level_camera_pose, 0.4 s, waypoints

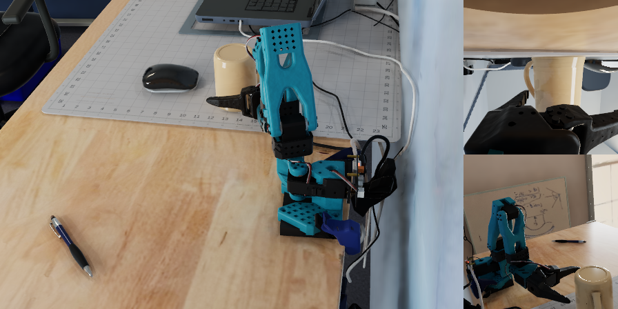R 1 543 847, -17 17 97, -99 -1 -17, 99. Camera 596, -4 63 77, 100 7 0
R500636462483517597401499483099

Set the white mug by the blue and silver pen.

R499635469483512598402501483100
